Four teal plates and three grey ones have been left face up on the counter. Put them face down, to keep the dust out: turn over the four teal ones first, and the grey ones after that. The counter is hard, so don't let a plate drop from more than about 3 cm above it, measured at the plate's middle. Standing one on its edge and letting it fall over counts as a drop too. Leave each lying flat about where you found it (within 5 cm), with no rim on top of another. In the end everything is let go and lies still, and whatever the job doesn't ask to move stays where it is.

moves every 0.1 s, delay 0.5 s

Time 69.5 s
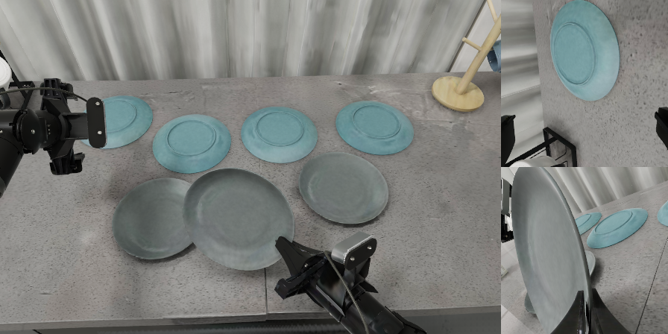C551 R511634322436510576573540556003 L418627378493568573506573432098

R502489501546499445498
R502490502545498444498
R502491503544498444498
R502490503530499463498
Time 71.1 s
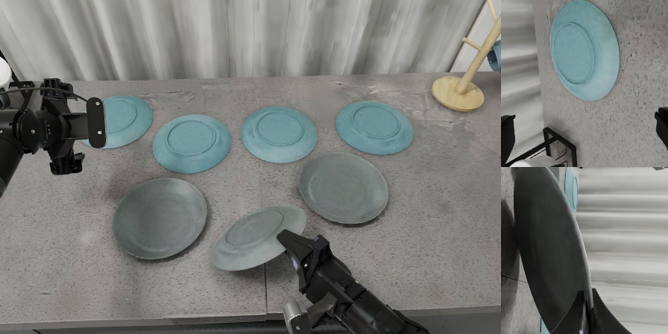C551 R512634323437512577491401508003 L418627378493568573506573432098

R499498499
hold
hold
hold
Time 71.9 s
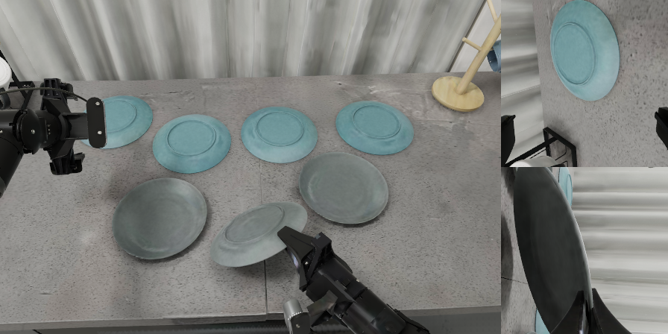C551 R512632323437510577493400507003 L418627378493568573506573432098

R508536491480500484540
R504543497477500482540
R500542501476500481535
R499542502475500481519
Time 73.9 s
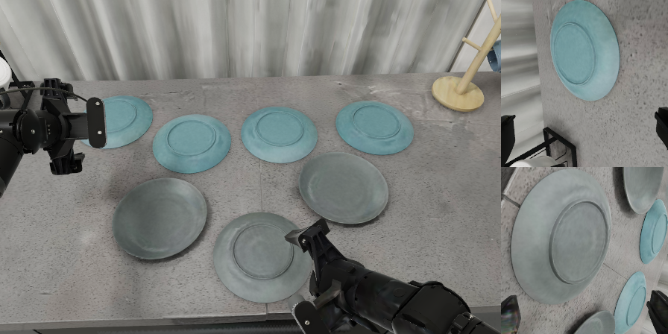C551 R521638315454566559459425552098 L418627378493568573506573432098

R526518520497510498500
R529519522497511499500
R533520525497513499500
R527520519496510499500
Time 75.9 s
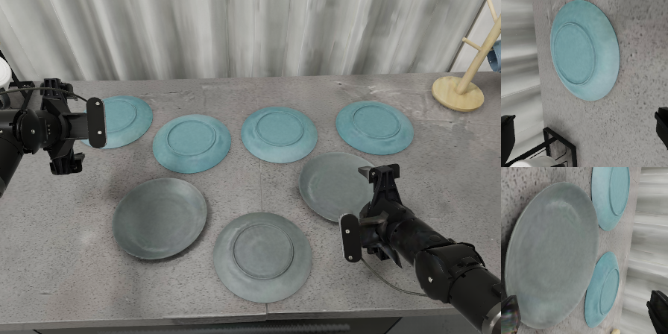C551 R550639346481552583488415551098 L418627378493568573506573432098

R503514495494500499500
R502512495495500499500
R501510495496500499500
R501507497
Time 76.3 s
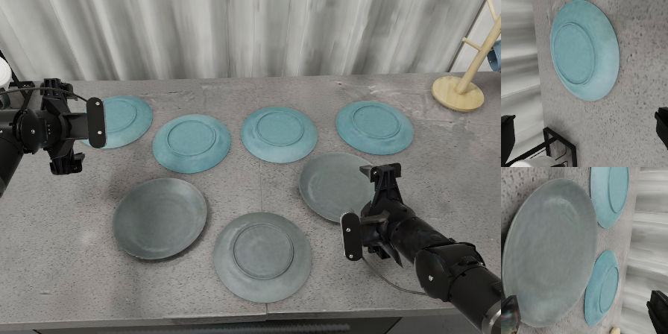C551 R550639347482552584489415551098 L418627378493568573506573432098

R501504498
R500502499
hold
hold
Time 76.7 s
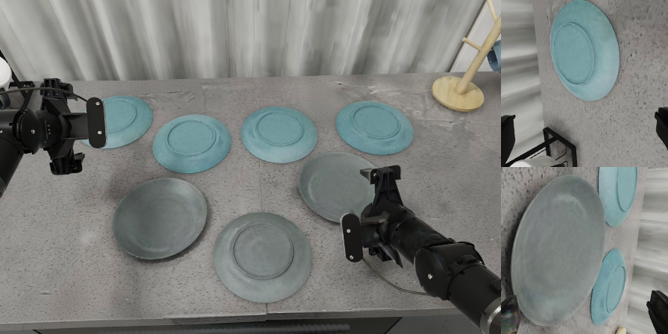C551 R551641347483555582488416553098 L418627378493568573506573432098

hold
hold
R502511502
R504521504500501500500
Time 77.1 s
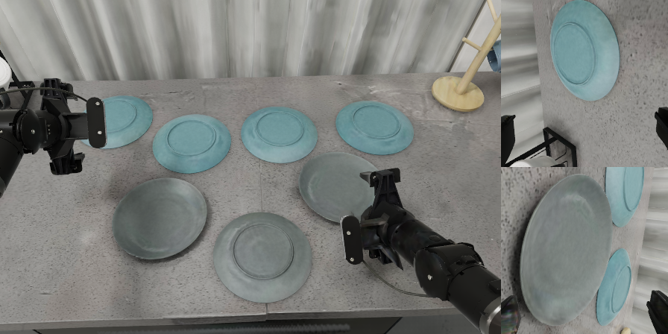C551 R551642346483556581488417555098 L418627378493568573506573432098

R503517504
R501513507
R499510510503499501500
R499507509503499501500
R498503511503499501500
R497500512
R497501512
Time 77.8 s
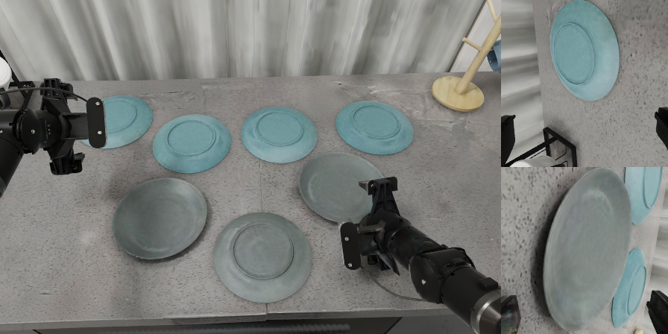C551 R552649346484559579489419557098 L418627378493568573506573432098

R498502511
R498502509
R498502509
R498501509
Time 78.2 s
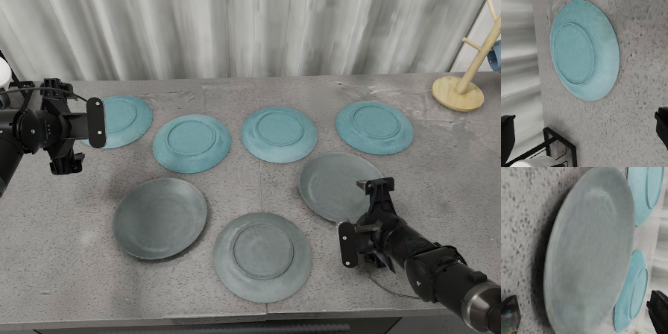C551 R552652349483557581489418556098 L418627378493568573506573432098

R499501507
R499501504
R500501502
hold
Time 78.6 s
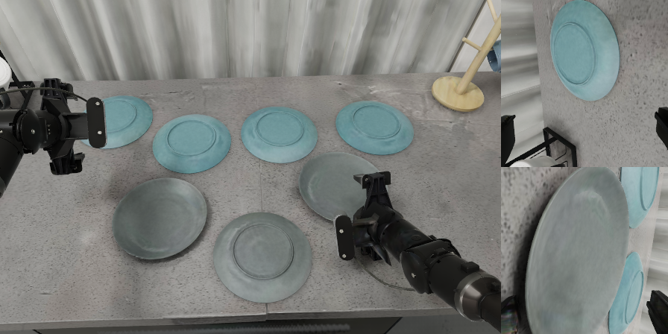C551 R551652352483555581489417554098 L418627378493568573506573432098

hold
hold
hold
hold
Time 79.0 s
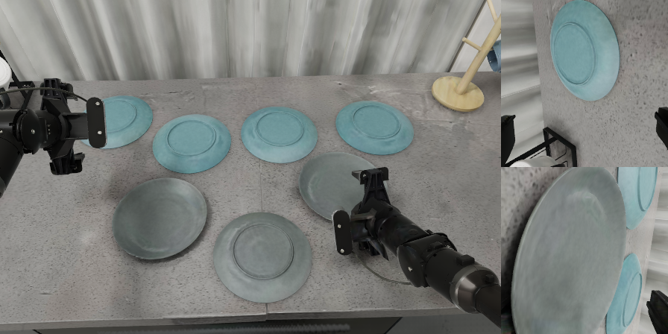C551 R551652354483555582489417554098 L418627378493568573506573432098

hold
R501500498499500499460
R501499496499500499460
R501495496500500499460
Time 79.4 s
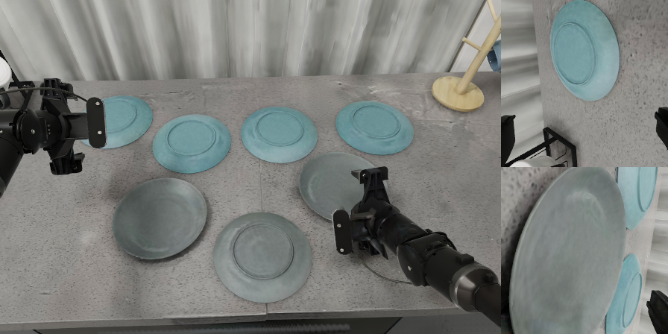C551 R551652355483555581489417554098 L418627378493568573506573432098

R500490496501500500460
R499488497502500501460
R499486497503500501466
R498485499504499502482
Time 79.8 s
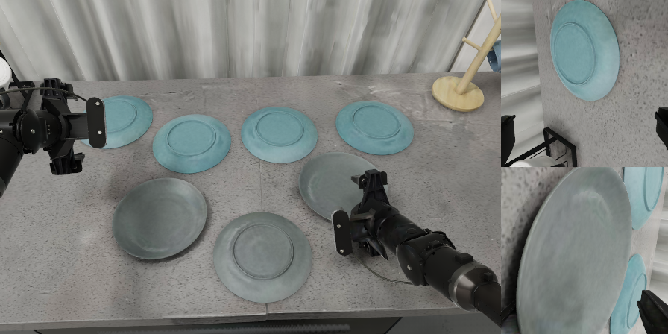C551 R551653354484558580488419557074 L418627378493568573506573432098

R498485500505499501500
R497474503512500506500
R496463506519501510500
R494454509525503514498
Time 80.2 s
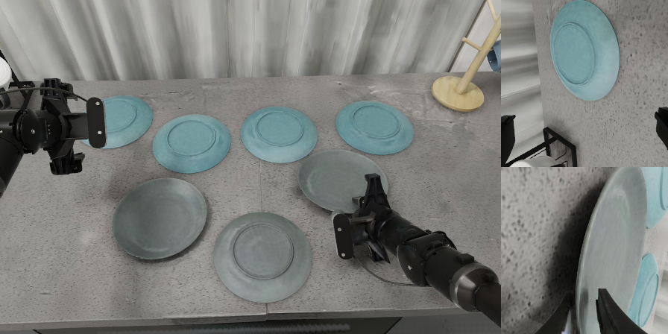C551 R552655352485562577487421560011 L418627378493568573506573432098

R493448512528503515498
R494445512529504516498
R494444511529503516498
R494443509529503516498
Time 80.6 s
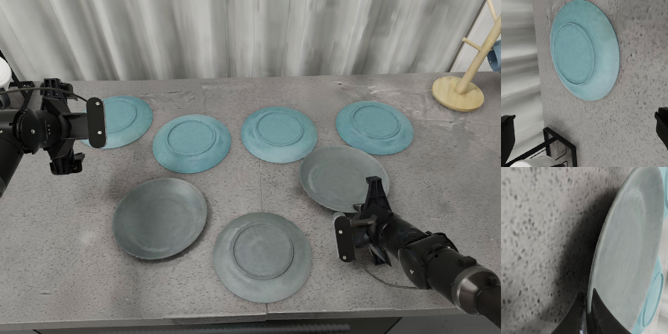C551 R552655351484561577489421560003 L418627378493568573506573432098

R494442509530503517498
R495452506520507536498
R497463504511508555498
R498472502504508569498
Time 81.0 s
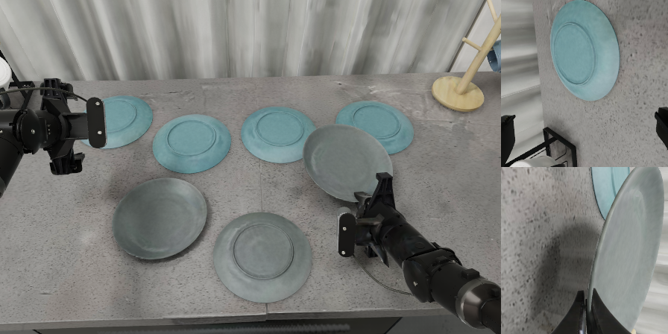C551 R551647353481543588503410544003 L418627378493568573506573432098

R499475501501507574498
R499474500501506575498
R499473500501505575498
R498473500500504575498
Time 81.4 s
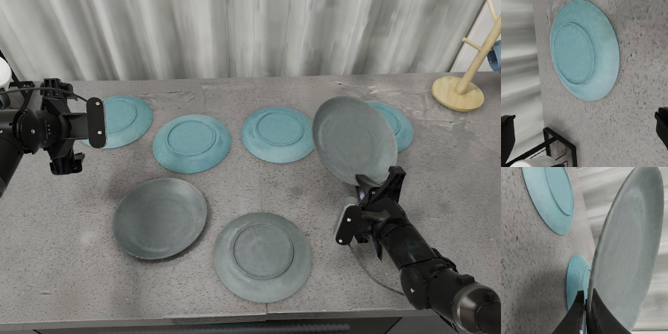C551 R550638356479522595529408528003 L418627378493568573506573432098

R498473500499503574498
R498474500497503574498
R498478499494503573498
R497485499490502573498
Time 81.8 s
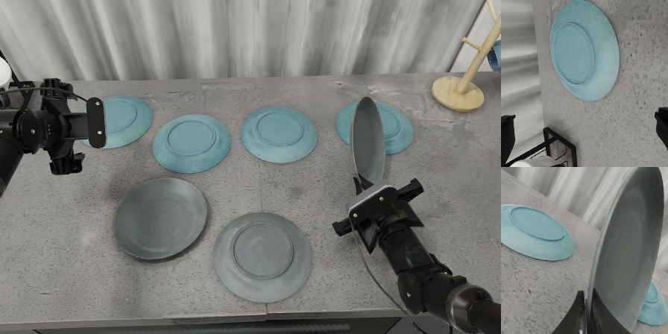C551 R549638356479516596588460526003 L418627378493568573506573432098

R497488498487502573498
R496490498485502572498
R496490498485503571498
R495490499491502547498
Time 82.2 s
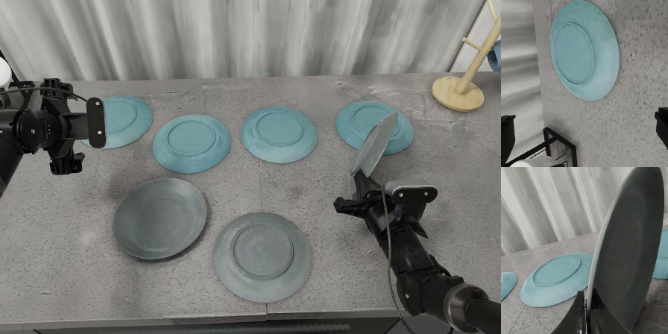C551 R550635357479508597590540516003 L418627378493568573506573432098

R495490498497500524498
R495492498501499507498
R495492498
R495492498
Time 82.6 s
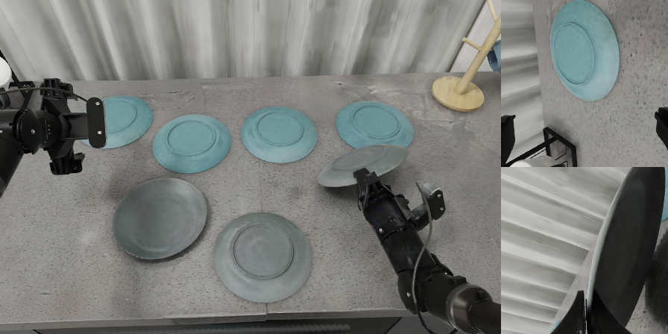C551 R550634357480510597531595497003 L418627378493568573506573432098

R495492498
R495493498
R496493499
R498494499
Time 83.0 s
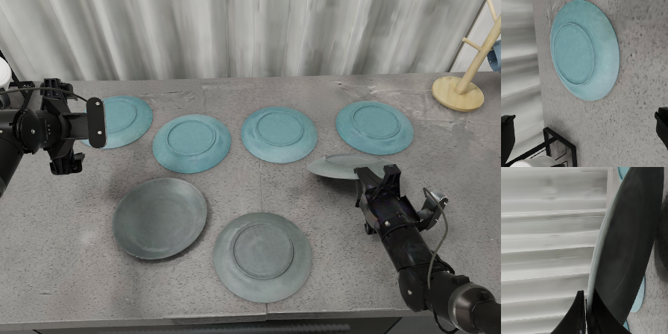C551 R551633357480511597501599489003 L418626378493568573506573432098

R500494499
R501495500
R501495500
R501495500
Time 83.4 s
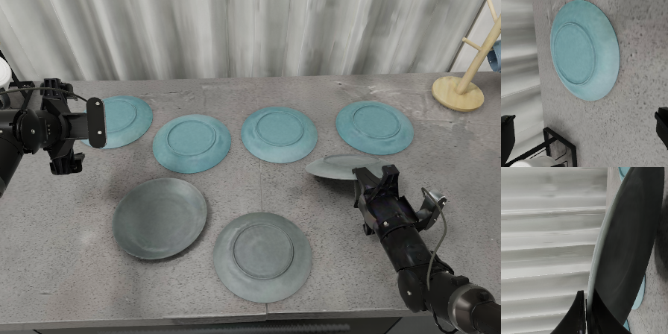C551 R549633357479511597501599489003 L418626378493568573506573432098

R501495500
R501495500
R500495500
R500496500
R500496501
R500497501
R500498500
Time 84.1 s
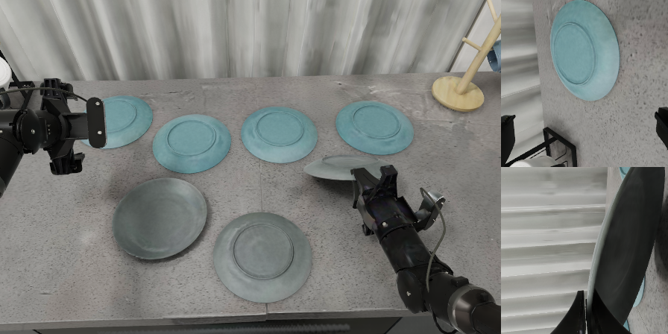C551 R549633356479511597501599489003 L418626378493568573506573432098

hold
hold
hold
hold
R501506492494500499540
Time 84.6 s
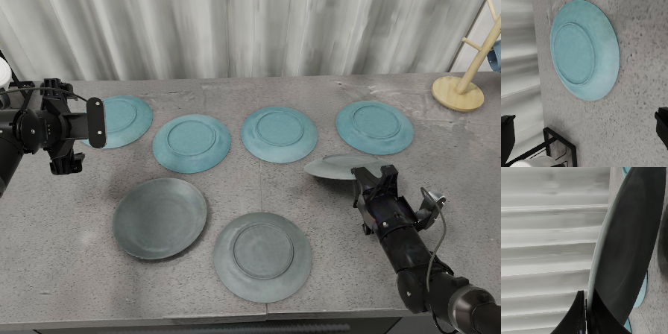C551 R549632356479510597501600490003 L418626378493568573506573432098

R503512484489500498540
R503523485481500497540
R503535489475500495540
R501540496472500495540
R500538502471500494535
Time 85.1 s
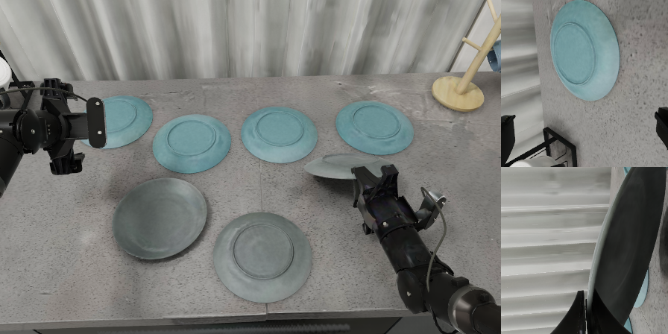C551 R549632356479509597501600491008 L418626378493568573506573432098

R500537505471500494519
R500540505470500494507
R502540501469501494500
R504537497469501494500
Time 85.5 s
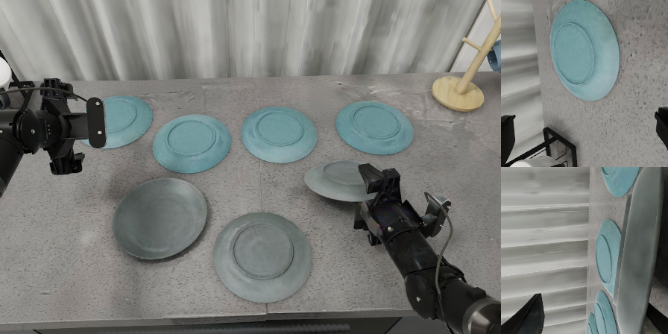C551 R550635352479524595504597476071 L418626378493568573506573432098

R506529489473501495500
R507522482477501495500
R508513476483501497500 L511498490501502500500
R508505472488502498500 L521496480503505500500
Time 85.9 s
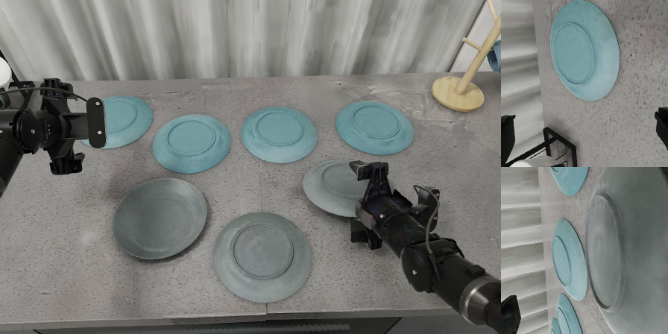C551 R548643354480549585510587452098 L418626378493568573506573432098

R509499472492502499500 L528494474505506500500
R508498474492502499500 L530495472506507500500
R508501474491501499500 L530499471505507500500
R507502475490501499500 L527503471504507500500
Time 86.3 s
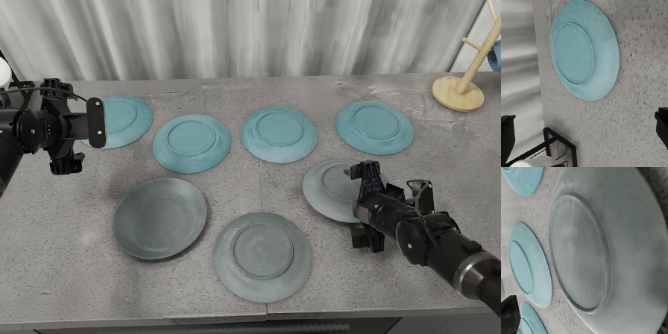C551 R549649352483567572515574434098 L418627378493568573506573432098

R514497475494503499500 L525507470504507500500
R520493475498505500500 L524510469504507500500
R524492475501506500500 L524511470504507500500
R526495474502507500500 L522514469503507500500
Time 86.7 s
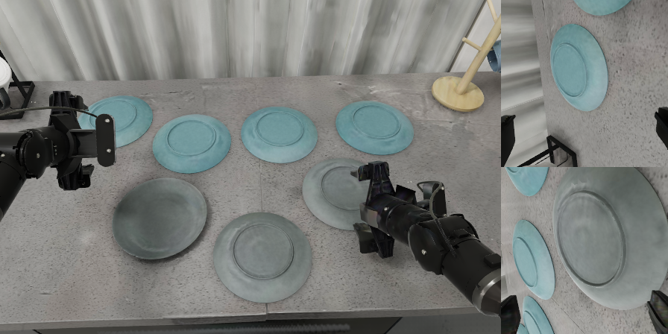C551 R550642347483567572514574434098 L426625369498565576502576435098

R527497474503507500500 L521516469503507500500
R526497476504507500500 L519518470502507500500
R526499476504508500500 L518521470502507500500
R524501476504508500500 L516523470502507500500
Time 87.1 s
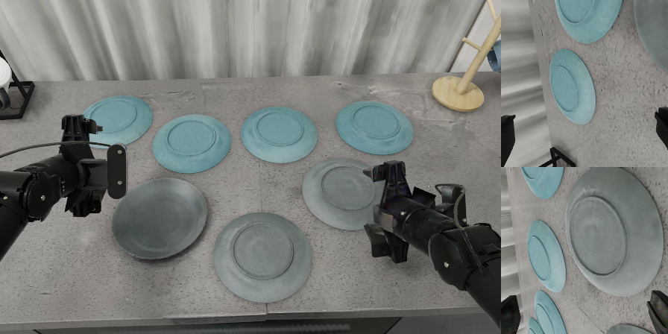C551 R553634342484563576512578438098 L435626357505561579497579439098

R523504478503508500500 L514523472501506500500
R517509485500506500500 L510519482500505501500
R515513488498505500500 L508518487500504501500
R514516489497505500500 L507518489499504501500
